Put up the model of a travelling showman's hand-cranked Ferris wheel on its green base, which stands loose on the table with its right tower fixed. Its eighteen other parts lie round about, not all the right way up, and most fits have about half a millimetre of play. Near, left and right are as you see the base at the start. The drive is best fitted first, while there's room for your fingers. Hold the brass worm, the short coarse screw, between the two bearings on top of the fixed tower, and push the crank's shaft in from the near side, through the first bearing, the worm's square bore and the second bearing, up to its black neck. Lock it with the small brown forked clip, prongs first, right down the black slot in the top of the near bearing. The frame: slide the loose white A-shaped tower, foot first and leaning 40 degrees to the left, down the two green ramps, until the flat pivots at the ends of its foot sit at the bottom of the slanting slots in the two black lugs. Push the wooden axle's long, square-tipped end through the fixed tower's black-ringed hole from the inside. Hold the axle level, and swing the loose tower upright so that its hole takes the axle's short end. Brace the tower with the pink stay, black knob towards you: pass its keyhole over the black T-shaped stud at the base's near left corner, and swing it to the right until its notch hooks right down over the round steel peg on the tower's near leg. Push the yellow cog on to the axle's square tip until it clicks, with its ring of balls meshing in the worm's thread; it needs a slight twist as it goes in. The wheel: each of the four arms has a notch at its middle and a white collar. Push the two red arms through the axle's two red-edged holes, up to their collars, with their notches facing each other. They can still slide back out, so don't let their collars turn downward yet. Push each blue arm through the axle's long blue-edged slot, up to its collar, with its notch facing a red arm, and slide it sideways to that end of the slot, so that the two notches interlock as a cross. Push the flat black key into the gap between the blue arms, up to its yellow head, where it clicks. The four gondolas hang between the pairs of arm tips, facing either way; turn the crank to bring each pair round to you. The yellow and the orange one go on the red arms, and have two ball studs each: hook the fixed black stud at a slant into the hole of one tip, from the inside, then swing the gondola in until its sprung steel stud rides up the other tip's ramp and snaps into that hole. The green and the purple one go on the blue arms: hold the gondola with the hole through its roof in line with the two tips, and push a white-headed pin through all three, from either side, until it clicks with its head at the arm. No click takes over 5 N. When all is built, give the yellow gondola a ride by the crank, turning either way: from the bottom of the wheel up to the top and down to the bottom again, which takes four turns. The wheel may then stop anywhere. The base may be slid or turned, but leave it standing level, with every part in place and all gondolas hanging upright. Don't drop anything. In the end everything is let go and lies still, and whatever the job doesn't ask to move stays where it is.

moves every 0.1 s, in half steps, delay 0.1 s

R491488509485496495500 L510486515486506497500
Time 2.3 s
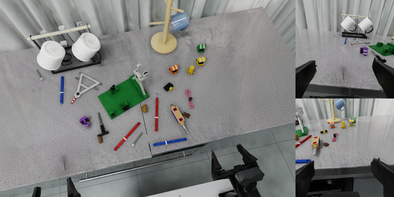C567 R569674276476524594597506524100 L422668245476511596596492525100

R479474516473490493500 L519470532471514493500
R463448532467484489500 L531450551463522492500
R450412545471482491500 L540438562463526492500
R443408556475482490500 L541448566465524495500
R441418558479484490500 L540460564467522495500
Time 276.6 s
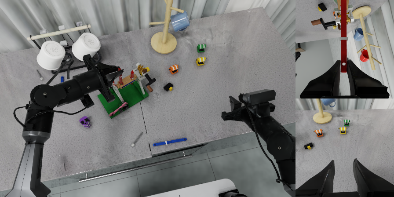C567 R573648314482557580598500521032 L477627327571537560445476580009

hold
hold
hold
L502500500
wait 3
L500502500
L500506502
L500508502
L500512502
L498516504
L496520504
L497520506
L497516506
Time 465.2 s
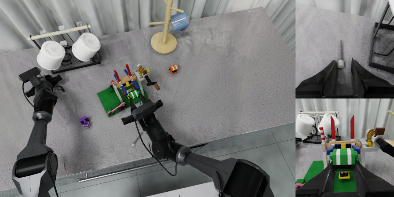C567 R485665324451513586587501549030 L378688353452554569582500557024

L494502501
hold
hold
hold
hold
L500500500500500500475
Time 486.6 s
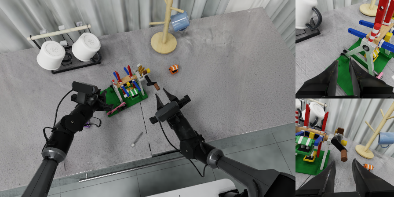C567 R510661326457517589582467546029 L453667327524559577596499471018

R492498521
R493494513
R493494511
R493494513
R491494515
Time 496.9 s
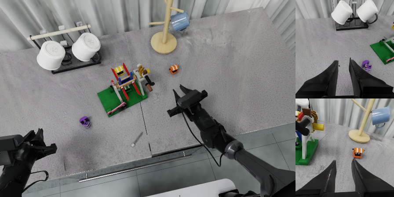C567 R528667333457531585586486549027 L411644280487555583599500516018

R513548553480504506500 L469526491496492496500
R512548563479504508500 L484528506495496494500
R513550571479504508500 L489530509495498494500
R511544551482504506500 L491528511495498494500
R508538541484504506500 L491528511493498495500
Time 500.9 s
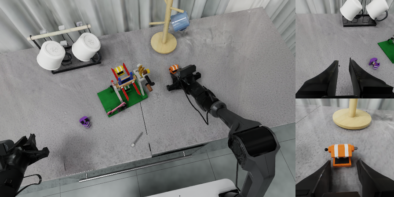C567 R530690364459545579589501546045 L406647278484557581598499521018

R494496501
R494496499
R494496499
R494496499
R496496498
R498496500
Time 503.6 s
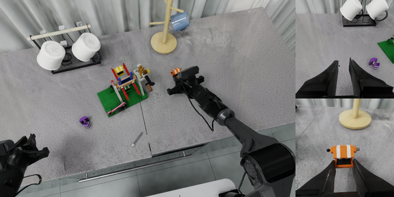C567 R530679351461553575590505543029 L406647278484557581598499521018

R499510404475508494490
R497512406473508495490
R491514406473508493490
R485518407471508491490
R485520407471508491490
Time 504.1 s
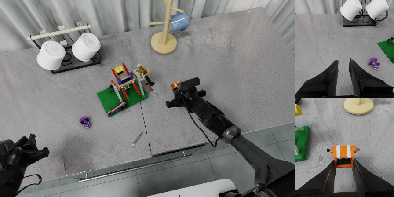C567 R528676333465562570592510537029 L406647278484557581598499521018

R475522412473508489490
R468522417471510487490
R464522423471510487490
R454518438474512484490
R443516451476514484490
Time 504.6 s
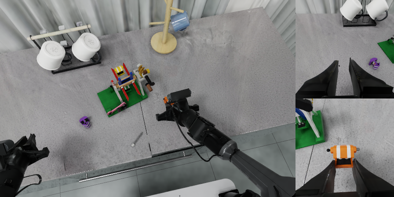C567 R519674317469573561594513531029 L406647278484557581598499521018

R440518460476516482490
R440526478478518480490
R439528490480520480490
R441530496482522482490
R470530497488516481490
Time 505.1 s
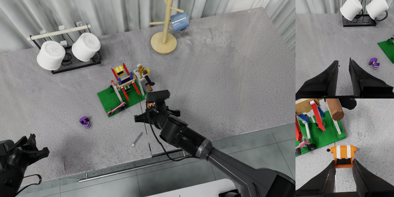C567 R501671312476580555597516520029 L406647278484557581598499521018

R480528502490514483490
R485524508492514483490
R483522510494514482490
R488522505494512482490
R494522505494510484490
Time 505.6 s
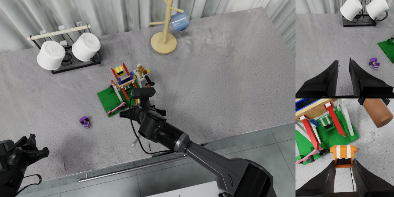C567 R491672314481582554598516511029 L406647278484557581598499521018

R508520501496506484490
R512518503498504482490
R515516505498504482490
R513516505498504482490
R513514505498504482490
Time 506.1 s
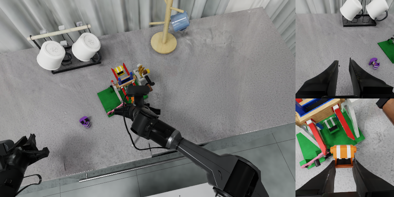C567 R487672315482583553598517508029 L406647278484557581598499521018

R513514507498502482490
R515514505498502482490
R518516500498502482490
R524516500498502482490
R526516497500500482490
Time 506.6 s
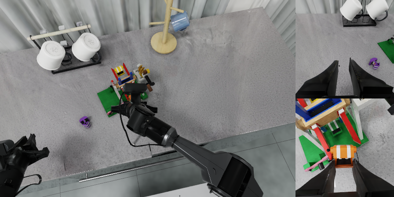C567 R485672317482583553598517506029 L406647278484557581598499521018

R526516497500500482490
R526516497500500482490
R522514498500500484490
R516512498499500488490
R510510499499500492490
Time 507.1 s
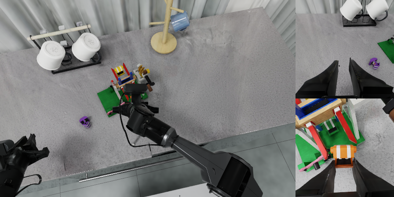C567 R487673317486584553599512506029 L406647278484557581598499521018

R506506499
hold
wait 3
R498498504
R497496510498500498490
R497496510
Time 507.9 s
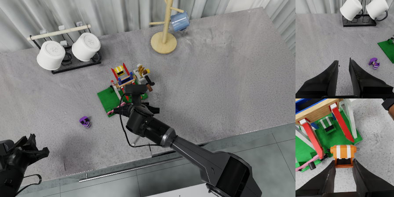C567 R488674317489584552599509506029 L406647278484557581598499521018

R499494508
R500494504
R500494504
R496494502
R492494501
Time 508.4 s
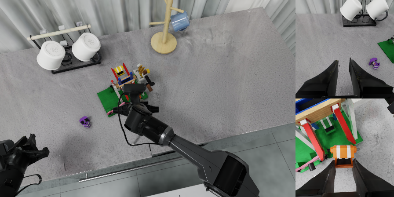C567 R488674317490585552599507507029 L406647278484557581598499521018

R490494499500496502490
R488494497502490500490
R488496497502490500490
R488494497500494502490
R490494499
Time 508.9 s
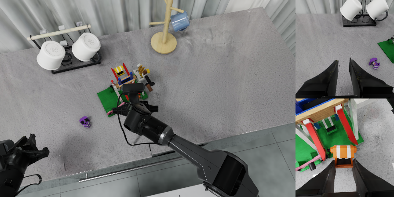C567 R487674317490585552599506510029 L406647278484557581598499521018

R490494499
R490494499
R492494499
R492496499
R494498501
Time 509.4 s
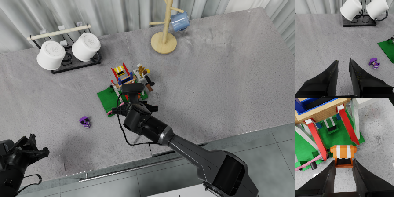C567 R487674317489585552599506511029 L406647278484557581598499521018

R494498501
R494498501
R496498500
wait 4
R496500496502496500490
R489500495502490502490
R494500499502480500490
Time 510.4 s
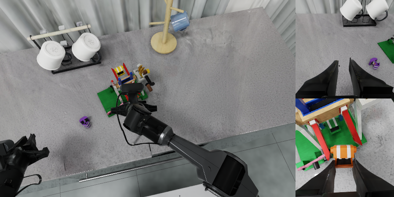C567 R485674317487585552599508512029 L406647278484557581598499521018

R498498502504472496490
R498494502506466495490
R498492504506464495490
R498492504506464497490
R498492504506464497490
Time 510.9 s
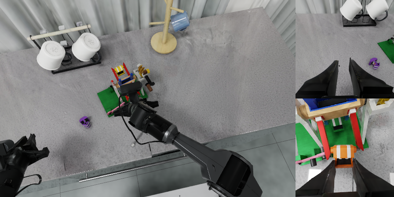C567 R486674319481584550595503531030 L406647278484557581598499521018

R499490506506468497490
R499488508506472497490
R499490506504482502490
R496490502502490504490
R496492500501496506490
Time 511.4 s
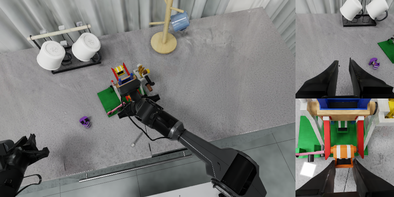C567 R487674320475584548587498548030 L406647278484557581598499521018

R498490500499512508490
R498490500497526510490
R498492500495538513490
R500492502493544513490
R500500500500500500490
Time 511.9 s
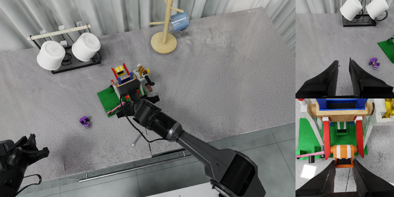C567 R486673320478584550590499543030 L406647278484557581598499521018

R500500500500500500490
hold
hold
hold
R502496500500504502516
R502498500500502502516
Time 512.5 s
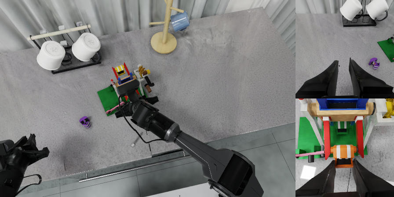C567 R486674320479584551591498542030 L406647278484557581598499521018

R502498500500502502513
hold
hold
hold
hold
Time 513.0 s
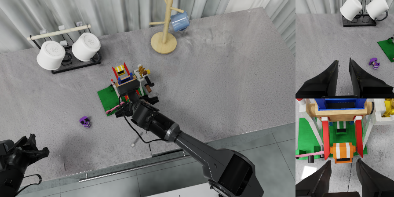C567 R486674320479584551591499540044 L406647278484557581598499521018

R505480489
R510460477
R523450464
R534448455500498496500
R552462453503498494500
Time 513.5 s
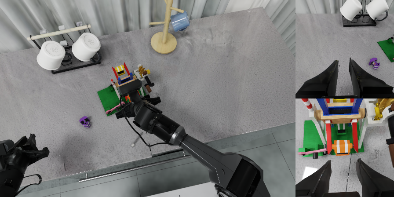C567 R488666317477582552591500541044 L406647278484557581598499521018

R564474454505498491500
R565484462505498491500
R567470485513498491500
R571454507521496488500
R543462530519496488500
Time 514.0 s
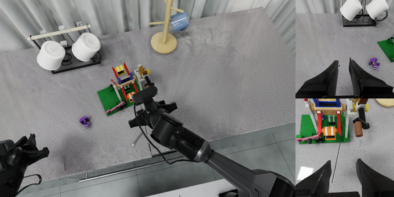C567 R501657309479580556591494541044 L406647278484557581598499521018

R514476543513496489500
R494494543507498491500
R488502539505498491500
R489510535503498490500
R491512531501498490500
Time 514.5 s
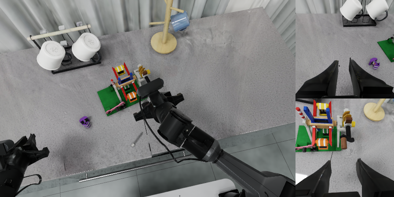C567 R504649315479575563590489542044 L406647278484557581598499521018

R493512529501500490500
R495512527501500490500
R494514525501500492500
R496512524501500492500
R498514520499500492500
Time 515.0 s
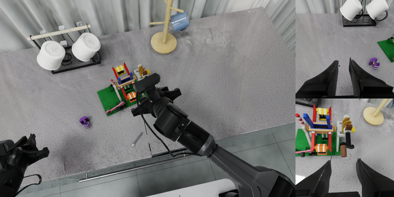C567 R502649318480574564590487542044 L406647278484557581598499521018

R497514514499500492500
R499516512499500492500
R501516510497500492500
R499516510499500494500
R499516510499500494500
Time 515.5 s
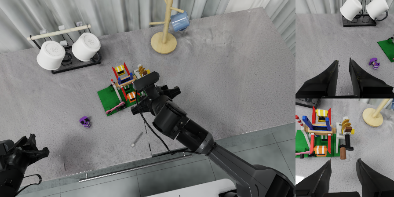C567 R502648319481574564589486542044 L406647278484557581598499521018

R501514508
R501508506
hold
hold
hold
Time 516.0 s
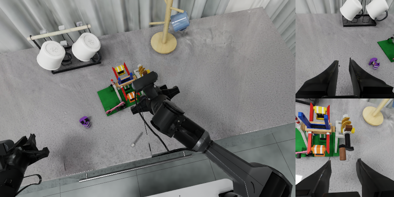C567 R502651320483575564589484543044 L406647278484557581598499521018

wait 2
R497508508500500498483
R493516515500498498483
R492520517500498498492
R492518517
R491514515
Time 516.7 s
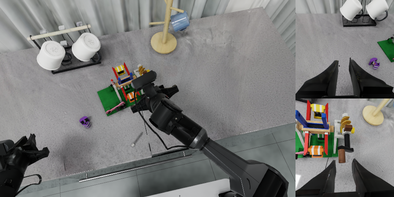C567 R502653322484576564589483543028 L406647278484557581598499521018

R491510513
R491508513
R491510511
R493508509
R492502505
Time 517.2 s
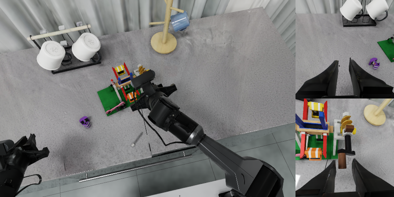C567 R501656325484576563589483543028 L406647278484557581598499521018

R494498503
R496498500
R496496500
R496496500
R496496500
hold
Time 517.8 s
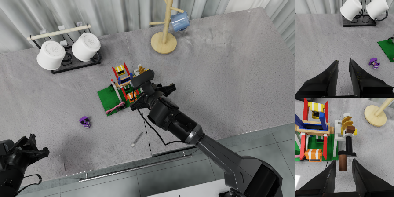C567 R500657326484575564589483543028 L406647278484557581598499521018

hold
hold
R500500500500500500472
R500500500500500500472
R500498500500500500487
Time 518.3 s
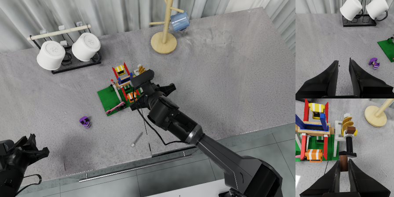C567 R500657326483575564588483543014 L406647278484557581598499521018

R500500500500500500488
R500500500500500500488
R500500500500500500488
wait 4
R508486503
R517474508502500500490
R529480513
R540486518
R544502520500502500490
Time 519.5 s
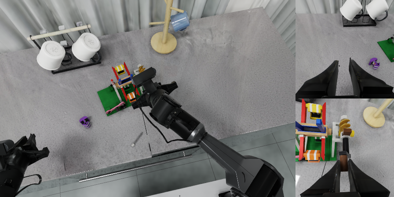C567 R503655327483575564588482544013 L406647278484557581598499521018

R540518516
R527530509498502500490
R519538506
R506544499496502502490
R497546494
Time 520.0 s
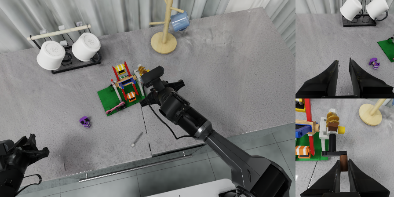C567 R508659330484575564588482544013 L406647278484557581598499521018

R497534494
R489526491498500500490
R483524488
R479524486
R477522486496500502490
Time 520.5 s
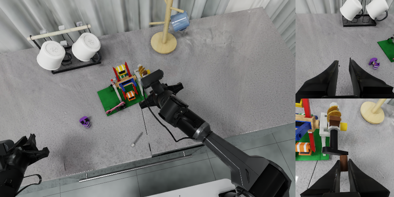C567 R507662329483575564588482543013 L406647278484557581598499521018

R474518484
R472514485
R472510485
R472504485
R474496484500500502490
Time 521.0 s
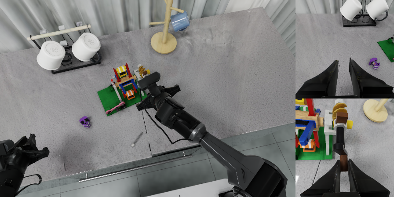C567 R505664328484575564589483543013 L406647278484557581598499521018

R479496488
R483496490
R487496491
R487496493
R487496493
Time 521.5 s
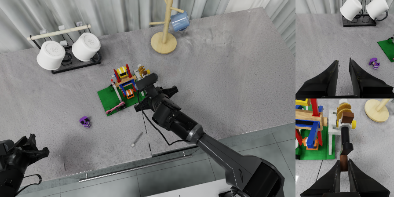C567 R503665327484575564588482543013 L406647278484557581598499521018

R489494493
R493496495
R498498498
hold
hold
